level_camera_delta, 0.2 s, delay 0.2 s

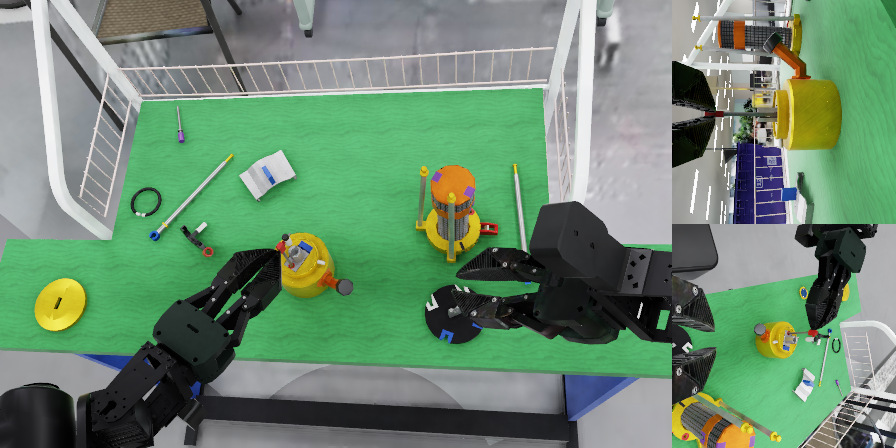R 26 682 214, -71 64 29, 38 0 92, 17. L -200 727 280, 55 25 80, -83 -1 57, 5. Camera 874, -15 91 39, 99 16 0

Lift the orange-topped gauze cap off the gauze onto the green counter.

R500500500500500500500 L499512499500500500495
